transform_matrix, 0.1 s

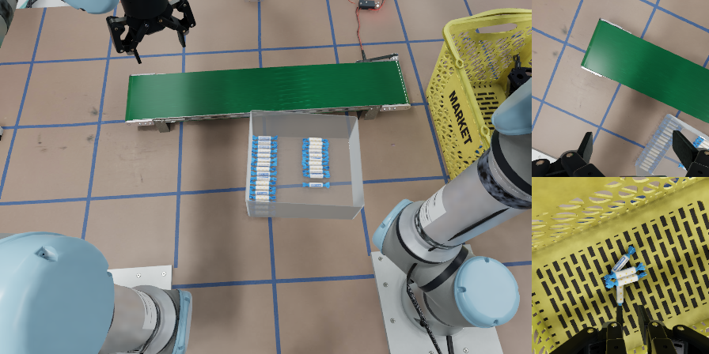R 397 -624 98, 0 1 -100, 93 -37 0, 21. L 477 199 342, -1 5 -100, 43 -90 -5, 89. Camera -38 20 897, 39 -2 -92, -6 -100 -1
right matrix: 0.370 0.929 0.000 0.397 0.929 -0.370 0.008 -0.624 0.007 -0.003 -1.000 0.098; gripper: 0.021
left matrix: 0.905 0.426 -0.013 0.477 0.426 -0.904 0.047 0.199 0.008 -0.048 -0.999 0.342; gripper: 0.089

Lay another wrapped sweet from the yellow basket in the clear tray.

right matrix: 0.370 0.929 -0.001 0.383 0.929 -0.370 0.008 -0.624 0.007 -0.004 -1.000 0.054
